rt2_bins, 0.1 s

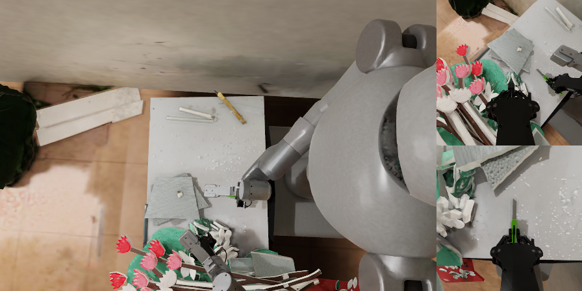R 271 79 14, 14 6 -99, 0 -100 -6, 12. L 404 225 151, 41 -40 -82, -70 -71 -1, 0. Camera 343 85 1283, 1 -15 -99, -100 -5 0

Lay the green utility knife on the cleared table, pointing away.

0 128 128 128 128 128 128 254 128 128 128 128 128 128 255
